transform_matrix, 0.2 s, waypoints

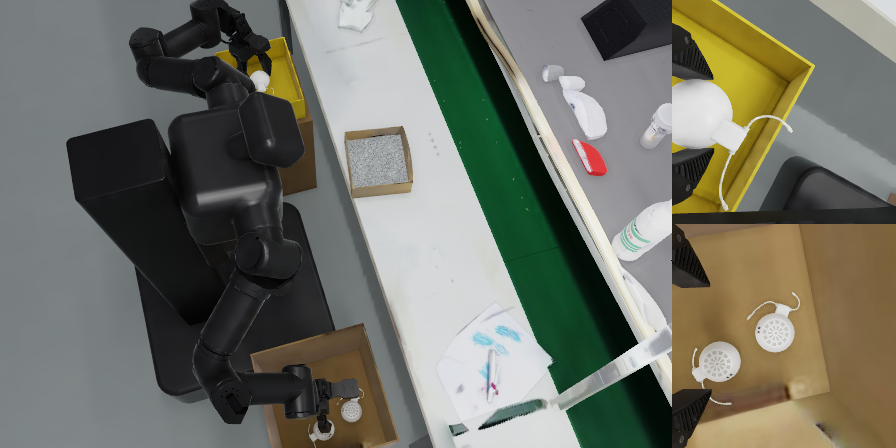R 47 -487 -230, 14 -8 -99, -19 -98 5, 93. L 117 566 -47, 18 -23 -96, -85 -52 -4, 66. Camera 14 -705 1721, 11 37 -92, 96 -28 0
right matrix: 0.972 -0.190 0.139 0.047 -0.181 -0.980 -0.079 -0.487 0.151 0.051 -0.987 -0.230; gripper: 0.093
left matrix: 0.486 -0.854 0.185 0.117 -0.824 -0.519 -0.229 0.566 0.291 -0.041 -0.956 -0.047; gripper: 0.066

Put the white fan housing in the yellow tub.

right matrix: 0.976 -0.194 0.097 0.033 -0.179 -0.973 -0.149 -0.503 0.123 0.128 -0.984 -0.258
left matrix: 0.573 -0.802 0.171 0.111 -0.778 -0.597 -0.196 0.599 0.259 -0.021 -0.966 -0.059; gripper: 0.040
